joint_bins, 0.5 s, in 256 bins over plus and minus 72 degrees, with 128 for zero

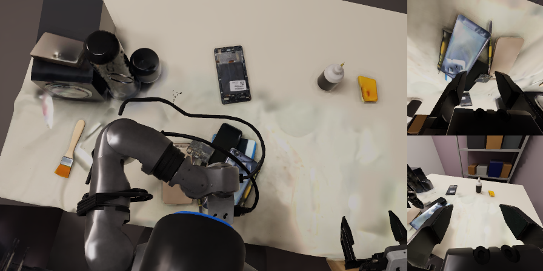R joints 12 -15 -73 -40 24 49 79, 163 -280 197, 90 34 -26, 34 -94 -4, 82. L joints -90 31 -90 -31 16 37 -86, 182 9 80, 7 12 -99, -28 96 9, 52. Camera 102 9 965, 18 4 -98, 23 -97 0

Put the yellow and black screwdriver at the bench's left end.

128 128 128 128 128 128 128 255 111 62 121 202 114 77 123 162
